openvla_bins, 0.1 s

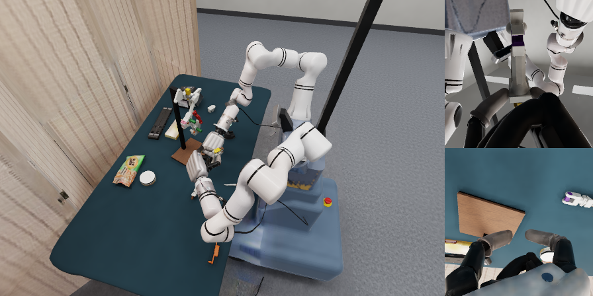R -63 41 1157, -33 48 81, -26 78 -57, 16, tips 14 96 115, 4 116 149, -8 77 94, -25 82 78, -43 76 77. L -25 21 913, 71 -56 42, -70 -63 33, 24, tips 18 95 116, 44 117 141, 34 76 79, 51 74 70, 61 81 51. Camera 1053, 0 -64 -76

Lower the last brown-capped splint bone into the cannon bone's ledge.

140 135 133 129 126 122 62 128 128 128 128 128 128 128 128 128 128 128 128 128 128 128 128 128 128 128 128 128 0 128 128 128 128 128 128 128 128 128 128 128 128 128 128 128
